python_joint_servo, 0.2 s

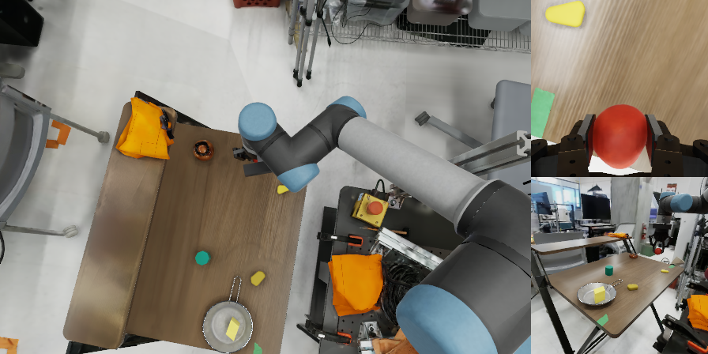R joints -218 -55 92 -127 -90 -150, 602 -293 95, 0 1 -100, 93 38 0, 36. Camera 537 -76 1025, 4 -17 -98, -98 -21 0
arm.servo_j([-3.798, -0.958, 1.609, -2.217, -1.567, -2.617])
arm.gripper.move(0.036)

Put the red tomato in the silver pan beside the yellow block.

arm.servo_j([-3.795, -0.967, 1.611, -2.212, -1.564, -2.614])
arm.gripper.move(0.000)
